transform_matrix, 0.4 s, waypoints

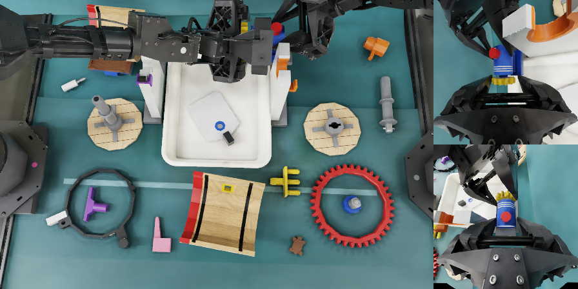R 279 -105 107, 0 72 -69, 100 0 1, 53. L 269 -41 100, 52 -52 -68, -79 1 -61, 67. Camera -176 0 785, 30 2 -95, 3 -100 -1
right matrix: -0.010 1.000 0.003 0.279 0.694 0.004 0.720 -0.105 0.720 0.009 -0.694 0.107; gripper: 0.053
left matrix: -0.320 -0.793 0.518 0.269 -0.854 0.006 -0.520 -0.041 0.409 -0.609 -0.679 0.100; gripper: 0.067

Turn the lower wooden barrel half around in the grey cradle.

right matrix: -0.022 1.000 -0.013 0.279 0.703 0.025 0.711 -0.127 0.711 0.006 -0.703 0.165; gripper: 0.054
left matrix: -0.266 -0.815 0.515 0.230 -0.857 -0.045 -0.514 -0.008 0.442 -0.578 -0.686 0.151; gripper: 0.068
